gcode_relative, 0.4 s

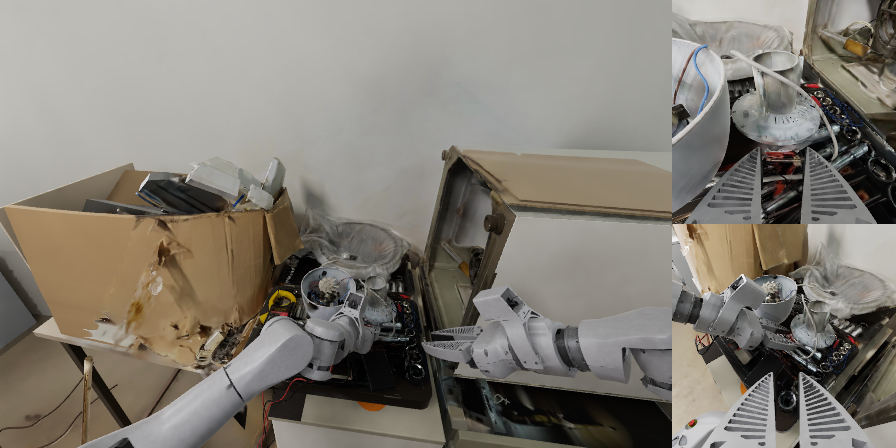R 434 -179 151, 55 50 -67, 67 -75 0, 30. L 587 -57 21, 69 -34 -64, -44 -90 0, 55. Base. Camera 45 31 644, 88 0 -47, 0 -100 1

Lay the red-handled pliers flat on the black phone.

T1 G91 G1 X0.0 Y0.0 Z0.0 A0.0 B0.0 C0.0 S29.8
T2 G91 G1 X0.9 Y-1.2 Z-4.1 A-0.2 B-0.1 C0.1 S54.5
